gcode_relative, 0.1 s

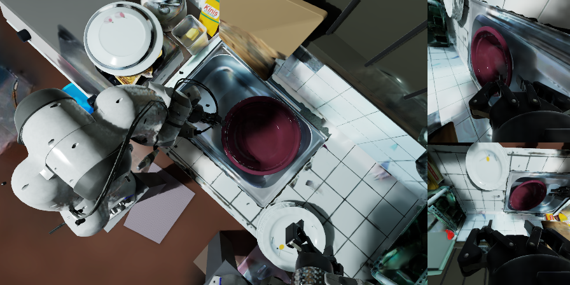R 352 -233 388, 50 0 -87, 0 100 0, 89. L 455 176 20, 34 -64 -69, -33 60 -73, 44. Camera 303 59 1082, 8 7 -99, 67 -74 0

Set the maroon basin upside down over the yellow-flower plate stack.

T2 G91 G1 X2.2 Y-4.7 Z-5.1 A0.0 B0.0 C0.0 S44.6
